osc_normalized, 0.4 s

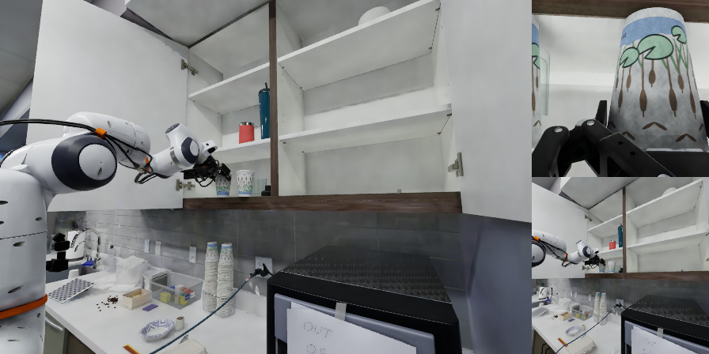R 684 210 747, 85 7 -53, -8 100 0, 82. Camera -60 -552 634, 82 56 12, 57 -82 -1

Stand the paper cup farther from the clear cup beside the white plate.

[-0.044, -0.003, 0.142, 0.000, 0.000, 0.000, -0.86]
